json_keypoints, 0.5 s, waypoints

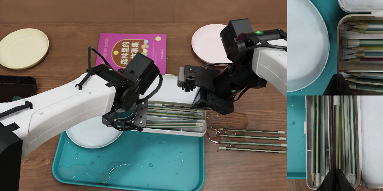R 332 -111 139, -1 46 -89, 100 -8 -5, 4. L 312 61 91, 23 1 -97, -6 -100 -3, 2. Camera 1 -14 729, 52 5 -85, 4 -100 -4
{"right": {"points": [332.7, -166.8, 245.2, 319.7, -110.1, 139.6, 343.8, -112.0, 138.4]}, "left": {"points": [284.5, 60.0, 208.2, 311.4, 50.4, 91.2, 312.7, 72.4, 91.7]}}

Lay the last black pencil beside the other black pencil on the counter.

{"right": {"points": [338.3, -167.2, 253.1, 328.3, -106.7, 149.3, 349.7, -107.9, 148.8]}, "left": {"points": [284.1, 61.1, 207.7, 311.3, 51.5, 90.8, 312.4, 71.5, 91.1]}}
